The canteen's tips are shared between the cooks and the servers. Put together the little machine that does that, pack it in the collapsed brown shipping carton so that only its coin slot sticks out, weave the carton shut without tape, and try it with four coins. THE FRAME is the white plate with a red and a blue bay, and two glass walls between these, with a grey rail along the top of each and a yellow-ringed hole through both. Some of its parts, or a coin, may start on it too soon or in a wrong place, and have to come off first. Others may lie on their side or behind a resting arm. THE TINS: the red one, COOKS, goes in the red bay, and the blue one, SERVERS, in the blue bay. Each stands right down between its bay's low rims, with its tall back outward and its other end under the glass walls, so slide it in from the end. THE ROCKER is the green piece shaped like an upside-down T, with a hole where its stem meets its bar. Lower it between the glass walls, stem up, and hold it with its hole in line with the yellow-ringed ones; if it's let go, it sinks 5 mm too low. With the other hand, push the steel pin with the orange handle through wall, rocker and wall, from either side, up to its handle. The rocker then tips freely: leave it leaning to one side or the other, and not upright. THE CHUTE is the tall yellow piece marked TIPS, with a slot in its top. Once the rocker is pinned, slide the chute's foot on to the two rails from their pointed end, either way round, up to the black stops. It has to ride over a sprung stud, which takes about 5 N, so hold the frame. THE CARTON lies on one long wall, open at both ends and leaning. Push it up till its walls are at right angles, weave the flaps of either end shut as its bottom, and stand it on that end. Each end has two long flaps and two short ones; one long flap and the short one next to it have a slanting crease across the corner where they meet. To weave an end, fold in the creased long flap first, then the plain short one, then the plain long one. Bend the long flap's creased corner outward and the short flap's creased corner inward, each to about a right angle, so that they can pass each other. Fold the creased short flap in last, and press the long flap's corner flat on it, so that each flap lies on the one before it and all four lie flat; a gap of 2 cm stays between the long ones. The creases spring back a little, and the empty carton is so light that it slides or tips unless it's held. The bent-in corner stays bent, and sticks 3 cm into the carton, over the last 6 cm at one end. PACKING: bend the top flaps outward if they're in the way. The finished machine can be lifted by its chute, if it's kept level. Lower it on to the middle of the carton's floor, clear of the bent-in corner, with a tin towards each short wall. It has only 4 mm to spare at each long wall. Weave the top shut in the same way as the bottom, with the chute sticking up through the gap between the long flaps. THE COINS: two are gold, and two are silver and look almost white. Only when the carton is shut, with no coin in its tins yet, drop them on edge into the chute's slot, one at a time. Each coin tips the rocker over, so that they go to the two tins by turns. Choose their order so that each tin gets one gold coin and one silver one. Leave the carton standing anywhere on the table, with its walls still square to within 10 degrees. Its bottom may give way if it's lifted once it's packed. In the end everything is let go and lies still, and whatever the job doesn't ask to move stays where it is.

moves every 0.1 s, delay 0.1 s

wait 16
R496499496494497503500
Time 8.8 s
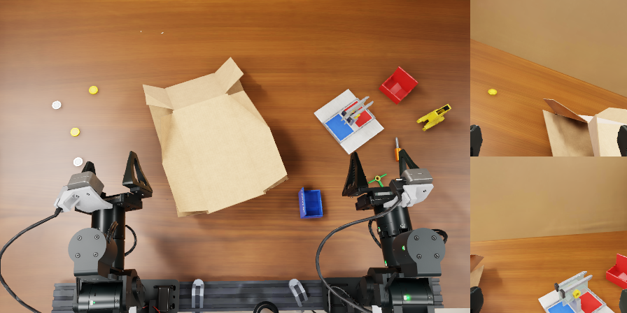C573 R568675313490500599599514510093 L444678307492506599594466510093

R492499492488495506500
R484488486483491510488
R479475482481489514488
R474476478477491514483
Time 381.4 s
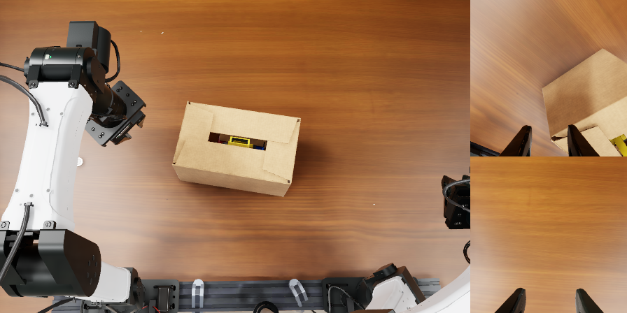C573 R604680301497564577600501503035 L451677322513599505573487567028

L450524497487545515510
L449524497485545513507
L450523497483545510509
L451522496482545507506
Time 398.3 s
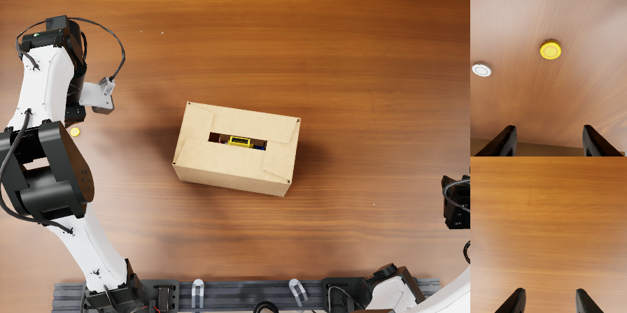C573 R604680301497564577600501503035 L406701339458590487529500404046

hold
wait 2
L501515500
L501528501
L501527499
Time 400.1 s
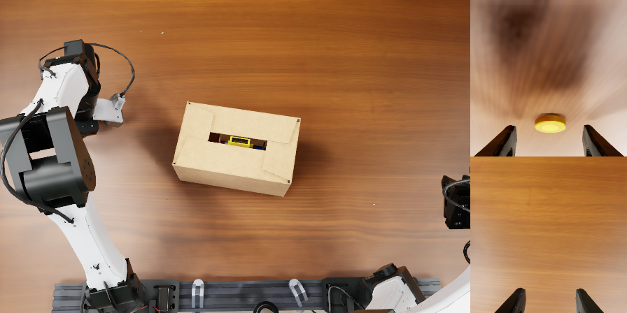C573 R604680301497564577600501503035 L407720339458590487529500404046

L500504499
hold
hold
hold
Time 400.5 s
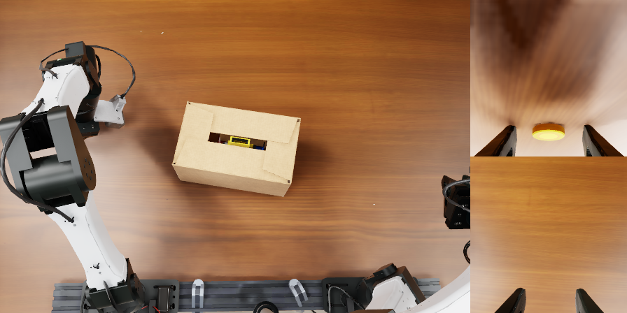C573 R604680301497564577600501503035 L407722339458590487529499404046

hold
L500500500500500500495
L500500500500500500495
L500500500500500500492
L500500500500500500492
L500500500500500500492
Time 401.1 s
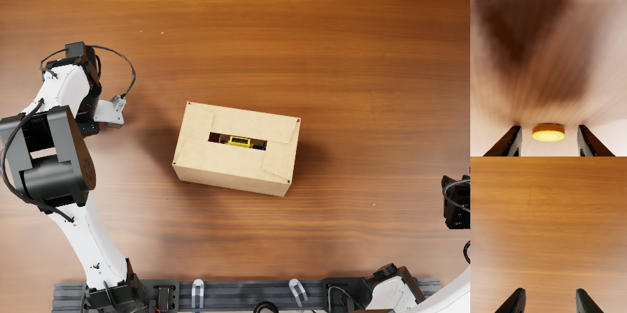C573 R604680301497564577600501503035 L407722339458590487529499404037

L500500500500500500492
L500500500500500500492
L500500500500500500492
L500500500500500500492
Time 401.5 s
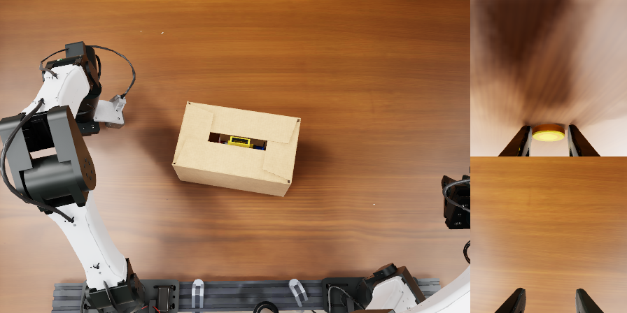C573 R604680301497564577600501503035 L407722339458590487529499404025

L500500500500500500492
L500500500500500500492
L500500500500500500495
L500500500500500500495
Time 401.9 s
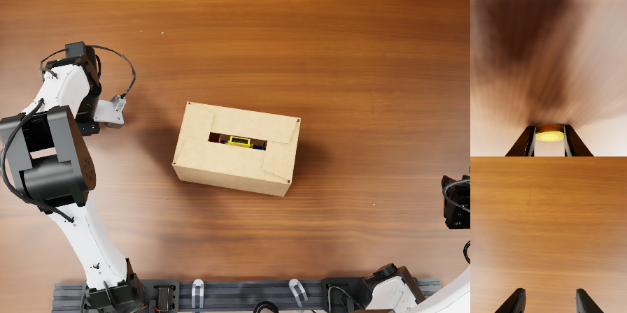C573 R604680301497564577600501503035 L407722339458590487529499404021

L498471507503500501506
L497442513507500501500
L501430513511499502500
L506426513517498504500
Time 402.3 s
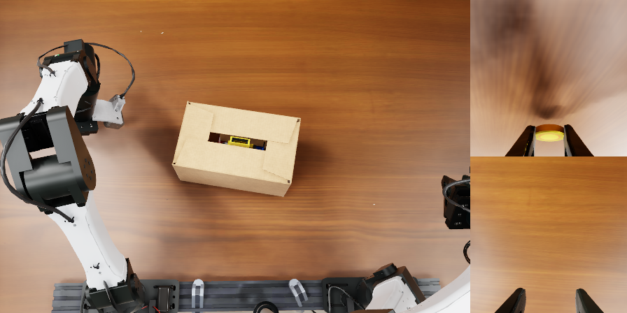C573 R604680301497564577600501503035 L407719337459590483529495404021

L523435500522494505500
L537446492525491506500
L554453484530488505500
L560455483536484504500
